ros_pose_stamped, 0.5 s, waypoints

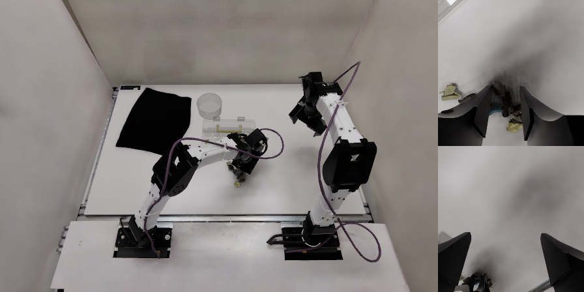R 388 -316 166, 29 -29 -91, -70 -71 1, 86. L 281 -73 20, 31 -21 -93, -57 -82 -1, 36. Camera -183 23 954, 52 1 -85, 0 -100 -1
right_pose: {position: {x: 0.3877, y: -0.3160, z: 0.1657}, orientation: {x: 0.906, y: -0.369, z: 0.193, w: 0.083}}
right_gripper: {position: 0.0858}
left_pose: {position: {x: 0.2805, y: -0.0729, z: 0.0200}, orientation: {x: 0.937, y: -0.295, z: 0.181, w: 0.053}}
left_gripper: {position: 0.0362}

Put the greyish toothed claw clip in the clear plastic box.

right_pose: {position: {x: 0.3876, y: -0.3159, z: 0.1659}, orientation: {x: 0.906, y: -0.368, z: 0.193, w: 0.083}}
right_gripper: {position: 0.0857}
left_pose: {position: {x: 0.2820, y: -0.0731, z: 0.0045}, orientation: {x: 0.938, y: -0.291, z: 0.183, w: 0.052}}
left_gripper: {position: 0.0370}
